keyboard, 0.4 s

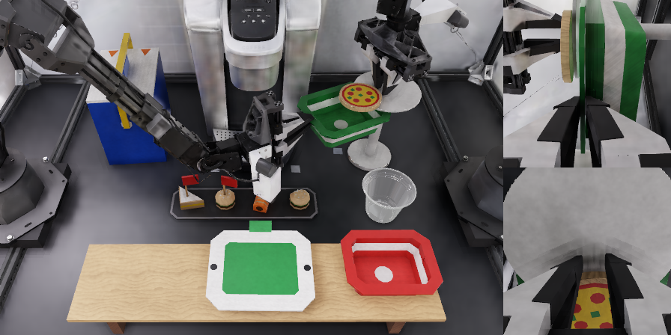R 233 476 640, 1 100 -1, 42 -1 -91, 17. L 93 504 583, 91 -4 42, 4 100 1, 3. Camera 668, -1 74 68, 100 1 0

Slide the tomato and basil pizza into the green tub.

R> a25 f1 s12 L> x3
